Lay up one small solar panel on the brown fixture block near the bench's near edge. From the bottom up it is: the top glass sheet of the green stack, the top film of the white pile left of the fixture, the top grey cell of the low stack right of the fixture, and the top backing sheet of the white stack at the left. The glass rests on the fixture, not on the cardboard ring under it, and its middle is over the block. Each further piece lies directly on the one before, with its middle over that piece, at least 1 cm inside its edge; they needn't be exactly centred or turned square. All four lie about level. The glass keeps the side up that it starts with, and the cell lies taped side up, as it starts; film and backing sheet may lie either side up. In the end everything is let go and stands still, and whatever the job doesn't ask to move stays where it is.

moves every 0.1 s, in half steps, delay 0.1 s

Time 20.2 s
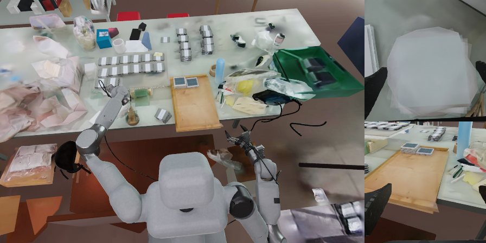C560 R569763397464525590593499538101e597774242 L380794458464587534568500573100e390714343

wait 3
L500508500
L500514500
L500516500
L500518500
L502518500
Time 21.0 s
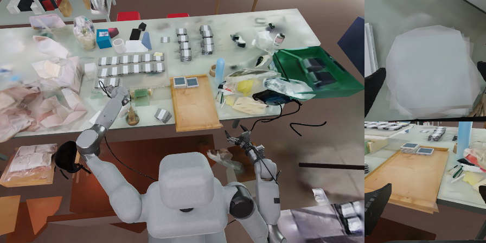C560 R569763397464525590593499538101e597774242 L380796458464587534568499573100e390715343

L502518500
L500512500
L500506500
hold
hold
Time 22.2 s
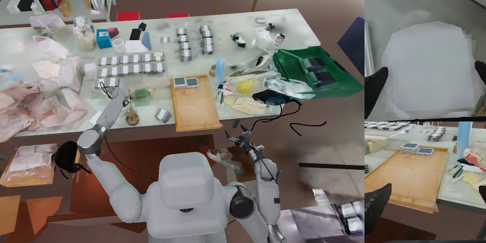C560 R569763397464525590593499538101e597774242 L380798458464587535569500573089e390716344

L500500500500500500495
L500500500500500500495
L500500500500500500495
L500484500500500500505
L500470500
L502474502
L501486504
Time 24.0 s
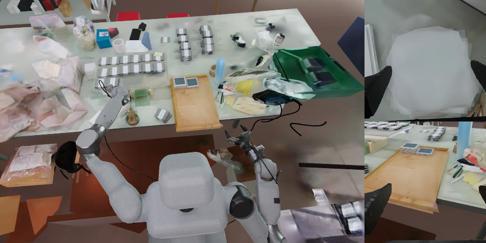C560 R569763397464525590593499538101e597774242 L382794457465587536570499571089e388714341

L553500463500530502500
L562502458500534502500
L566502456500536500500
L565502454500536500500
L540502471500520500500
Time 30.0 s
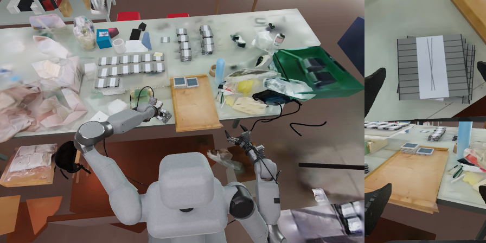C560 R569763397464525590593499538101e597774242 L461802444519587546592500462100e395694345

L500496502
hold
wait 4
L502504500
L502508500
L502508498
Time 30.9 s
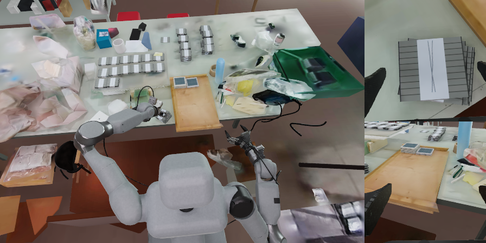C560 R569763397464525590593499538101e597774242 L461801444519586547593500462100e396694345

L500508498e507494505
L500506498e508492503
hold
L500498502500498500471
L500500500498500500471
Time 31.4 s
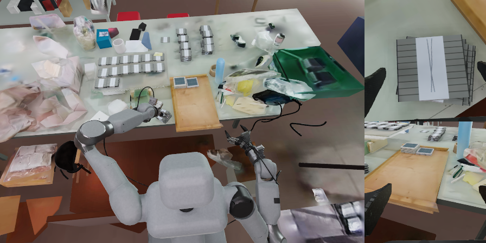C560 R569763397464525590593499538101e597774242 L461802444519586547593500463093e396693346

L502500500500500500479
L500500502500500500495
L502500498500500500495
L500500498500500500495
L500490500500500500505
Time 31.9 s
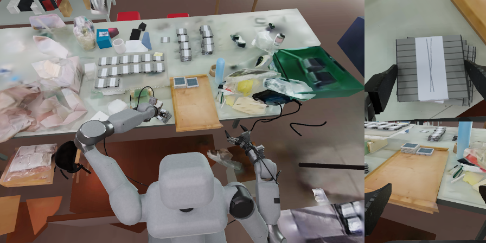C560 R569763397464525590593499538101e597774242 L461802444519586547593500462077e397693346

L500480500
L500484500
L500492500
hold
hold
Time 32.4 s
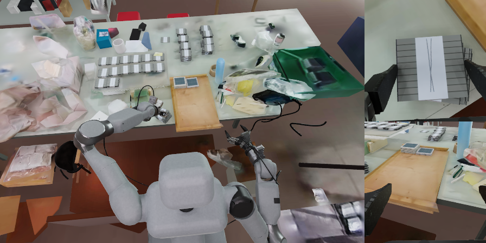C560 R569763397464525590593499538101e597774242 L461800444519586547593500462077e396691344

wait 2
L494482499
L490464499
L466466500500488498500
L446480495500478498500e483478478
L431494491500476500500e481482475
L427498488500476502500
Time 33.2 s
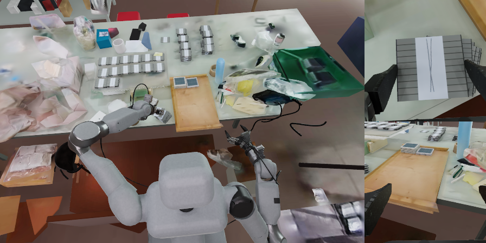C560 R569763397464525590593499538101e597774242 L451794443514586548597499474077e392688340

L427502488500476502500
L431502489500476500500
L429502489500476500500
L427502490500476500500
L429502489500476500500
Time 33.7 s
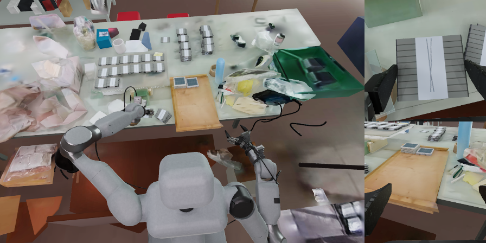C560 R569763397464525590593499538101e597774242 L432794440502587550600500497077e386687334

L427500488500476500500
L431500489500478500500
L456500494500486500500
L466502496500488500500e487512488
L462502497500486500500
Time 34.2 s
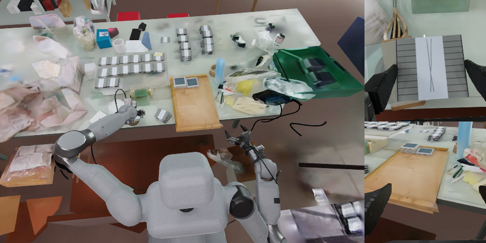C560 R569763397464525590593499538101e597774242 L418793438493587550599500513077e382688329

L462504495500488500500
L468504496500490500500
L472504496500490500500
L482502498
L490508499
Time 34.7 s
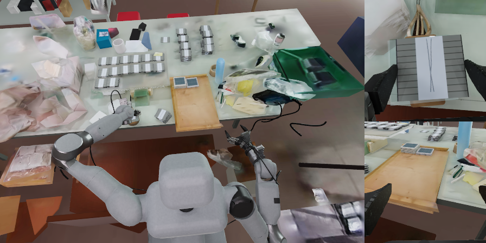C560 R569763397464525590593499538101e597774242 L411794437489587549598500522077e380690327

L490514499
L488518498500496500500
L488518498
L490518499
L492514499
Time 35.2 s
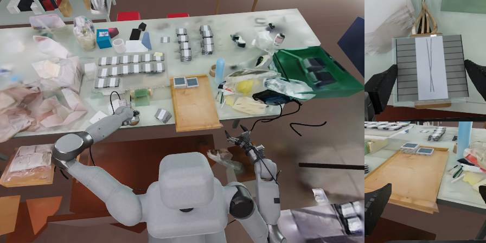C560 R569763397464525590593499538101e597774242 L410796437489587549597499523077e379691327

L494510499
L496506499500498502524
L496504499500498502524
L500506498500500500518
L500506498500500500505
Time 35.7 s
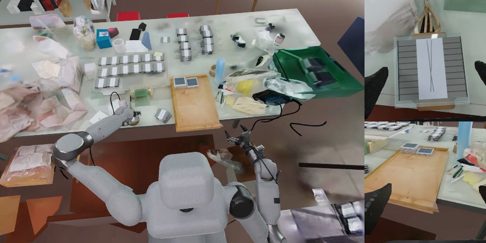C560 R569763397464525590593499538101e597774242 L409797437488586549597500524100e380691328

L498504500
hold
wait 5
L494484499
L488468500
L461470503500486498500
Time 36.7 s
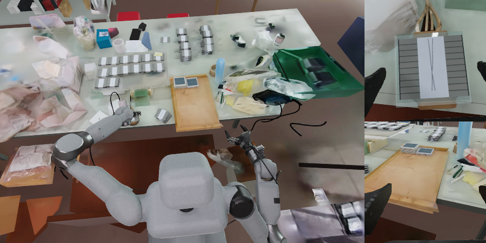C560 R569763397464525590593499538101e597774242 L408795436488587548597500524100e379691327

L439482502502476498500
L427490502502474500500
L427494502500474500500e483526488
L433496503500476500500e483532490
L435500502500476498500
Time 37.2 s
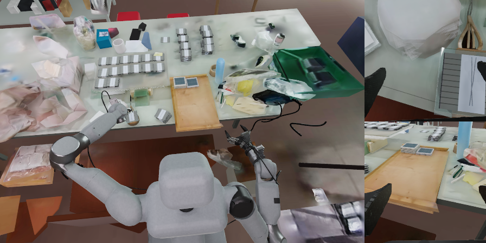C560 R569763397464525590593499538101e597774242 L391793436477587544589501545100e377693324

L433498501500476498500
L433496503502476500500
L433498501502476500500e491530495
L431500501500476500500e488536496
L435500502500476498500
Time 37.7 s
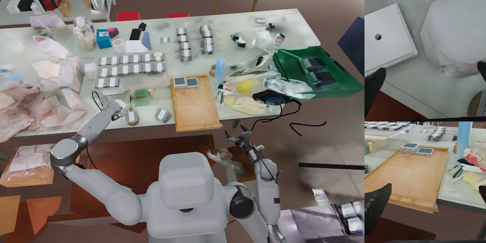C560 R569763397464525590593499538101e597774242 L373793436468586539578501563100e375698324

L435498502500476498500
L429498503502476498500
L433498503502478500500e497532504
L433502501500476500500e499542508
L443508503500476498500
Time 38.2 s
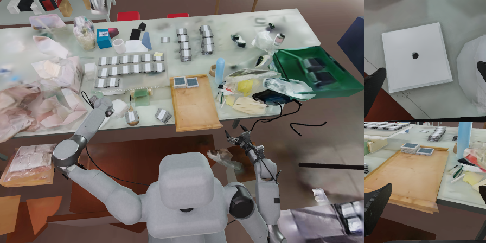C560 R569763397464525590593499538101e597774242 L357793436461586531563500578100e375704325

L454508500500482498500
L478518501502492498500
L490528501e498534500
L496532499e498538500
L500524498
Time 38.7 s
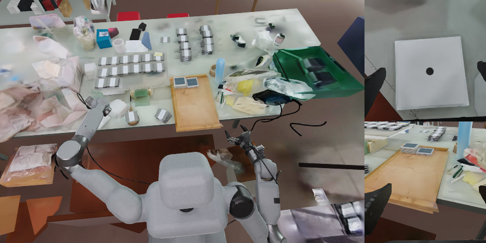C560 R569763397464525590593499538101e597774242 L350799436459586529556500583100e376709327

L500516500
L500512502
L498514502
L500514502e502522502
L500514500e500524500
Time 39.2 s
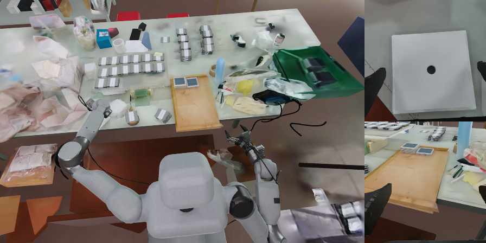C560 R569763397464525590593499538101e597774242 L350802436458586529556500583100e375713327

L504514501
L500506500
hold
hold
hold
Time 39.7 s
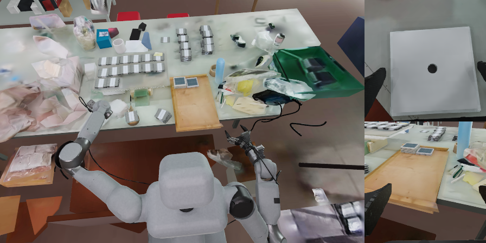C560 R569763397464525590593499538101e597774242 L350804436459587529556499583100e375715327

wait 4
L500504500
L498508500500502502500
L498508500
L500506498
hold
hold
L500502498498502500488
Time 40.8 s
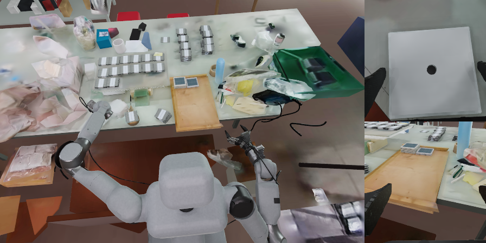C560 R569763397464525590593499538101e597774242 L350805436459586529557500582100e375716327

L500502500498502500488
L500500500500500500491
hold
hold
hold
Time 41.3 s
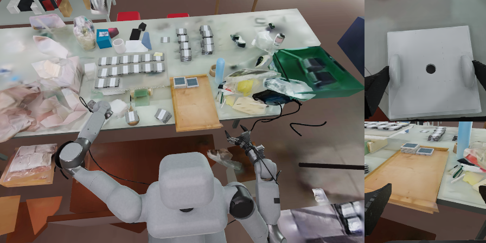C560 R569763397464525590593499538101e597774242 L350805437459586529557500582090e375715327

hold
L500484500
L500468500
L500458502
L501458504
L501474504e497506496
L503490504e498510498
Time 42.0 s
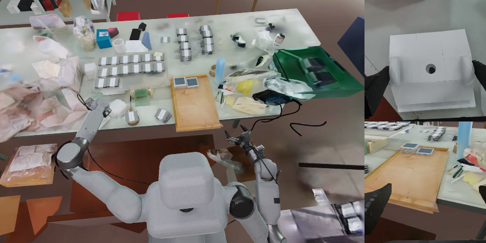C560 R569763397464525590593499538101e597774242 L350798436458586529557500582090e375714326

L504502501
hold
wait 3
L504478501
L506454501
L529452506502510498500
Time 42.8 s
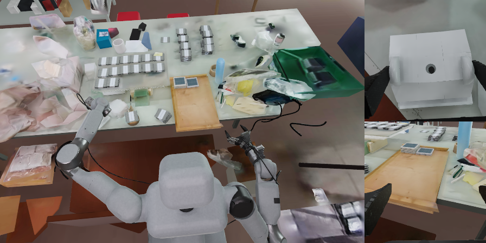C560 R569763397464525590593499538101e597774242 L350795436459587528557501582090e374714324

L554464507502520498500
L570484503500526500500
L576492506500526500500e492510487
L572498503500524500500e493512489
L572500501500524500500
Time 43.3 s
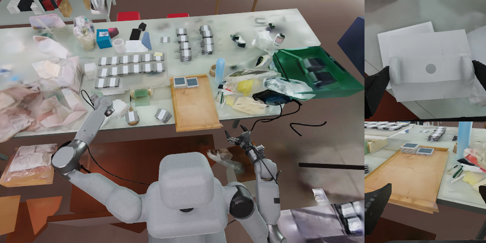C560 R569763397464525590593499538101e597774242 L366790437466587536572500569090e372713321

L574500502500526500500
L572500501502526500500
L570498501502526500500
L573500500500526500500
L570498501500524500500
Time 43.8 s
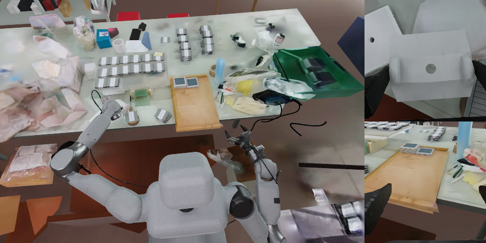C560 R569763397464525590593499538101e597774242 L385791437475587543586499551090e371713320

L570496501500524502500
L574496504500526502500
L576498504500526500500
L564500502500522500500
L554500501500520500500
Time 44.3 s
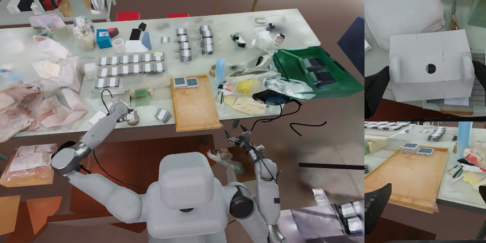C560 R569763397464525590593499538101e597774242 L402791437484587547595500532090e372713321

L546502502502518500500
L526500501502510500500
L512512500
L506522499
L504526499e505492509
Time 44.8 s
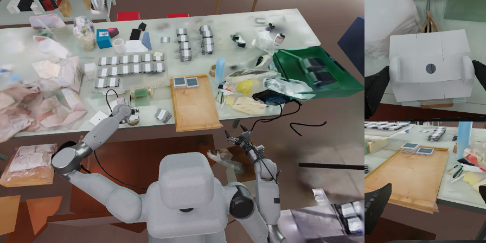C560 R569763397464525590593499538101e597774242 L408792437488586549597499524090e372713322

L502516500e505484509
L500508502
L497508504
L498514502
L498516500
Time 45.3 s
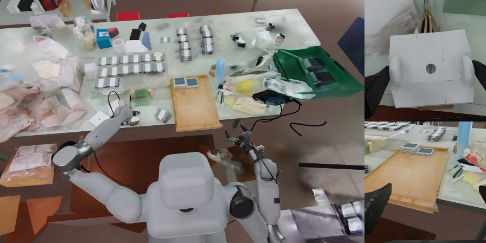C560 R569763397464525590593499538101e597774242 L409796437488586549597499524090e373712323

L500516500
L500510502e505490507
L500504502e503488506
hold
hold
